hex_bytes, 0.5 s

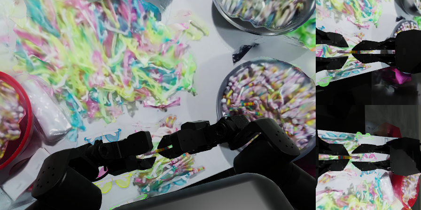R 18 816 62, -58 80 -16, -26 0 97, 9. L -26 820 51, 45 88 12, 26 0 -97, 28. Camera 959, 0 97 23, 100 0 0

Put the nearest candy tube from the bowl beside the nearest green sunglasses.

8057FD806800800800F9C80B8098047FD81D800F87
